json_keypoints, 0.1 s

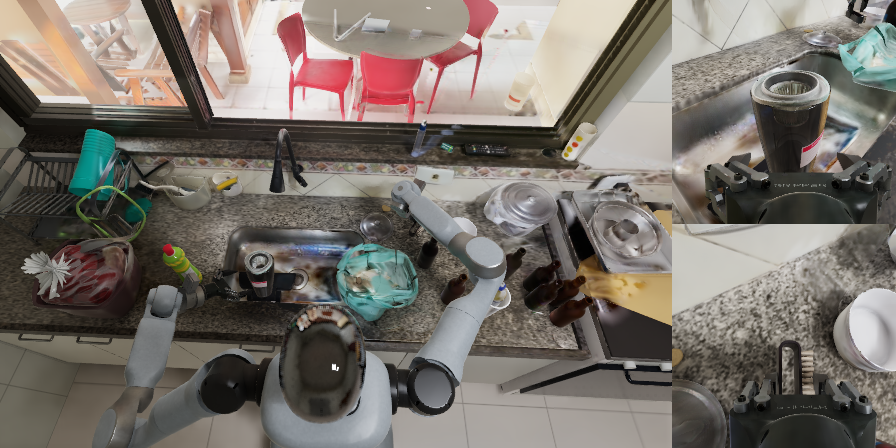R 660 -323 73, 20 -36 -91, -55 -81 20, 41. L 389 337 68, 54 -61 -59, -72 -69 6, 101. Camera -121 -31 1287, 53 3 -85, 5 -100 -1
{"right": {"points": [635.5, -279.1, 182.0, 676.6, -297.8, 66.7, 642.9, -347.3, 79.0]}, "left": {"points": [324.2, 410.3, 138.8, 345.1, 295.4, 72.2, 432.1, 379.5, 64.8]}}

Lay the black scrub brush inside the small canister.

{"right": {"points": [643.9, -317.1, 215.7, 683.5, -340.7, 103.0, 660.2, -374.0, 109.3]}, "left": {"points": [324.2, 410.3, 139.0, 344.9, 295.2, 72.3, 432.3, 379.7, 65.0]}}
